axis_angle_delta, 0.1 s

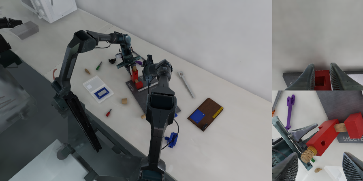R 379 64 147, 16 66 -74, -64 -50 -58, 59. L 405 185 36, -10 -32 -94, 95 -32 0, 22. Camera -153 -356 907, 44 39 -81, 67 -75 0

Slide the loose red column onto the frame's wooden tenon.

right position: 0.0 0.0 0.0; gripper: 6.0
left position: -0.3 -0.3 -0.6; rotation: 0.04 0.59 -0.80 0.9; gripper: 2.2
